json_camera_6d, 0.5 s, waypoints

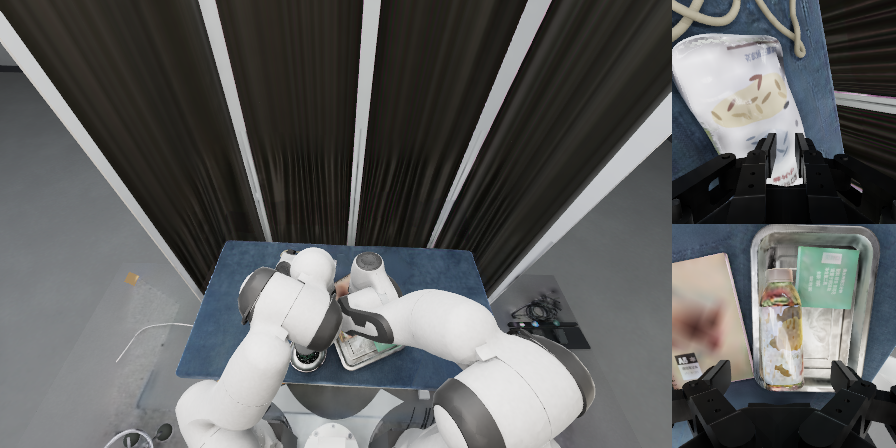R 80 308 1020, -2 65 76, 38 71 -59, 85. L -91 172 1259, 23 5 97, 32 -95 -2, 18. Camera 1133, 1 -64 -77
{"right": {"position": [0.080, 0.308, 1.020], "rotation": [0.923, -0.283, 0.261, 0.384, 0.710, -0.590], "gripper": 0.085}, "left": {"position": [-0.091, 0.172, 1.259], "rotation": [-0.919, -0.317, 0.236, 0.321, -0.947, -0.023], "gripper": 0.018}}

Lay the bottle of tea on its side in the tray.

{"right": {"position": [0.080, 0.308, 1.020], "rotation": [0.923, -0.283, 0.261, 0.384, 0.710, -0.590], "gripper": 0.085}, "left": {"position": [-0.100, 0.137, 1.182], "rotation": [-0.917, -0.315, 0.243, 0.319, -0.947, -0.022], "gripper": 0.018}}
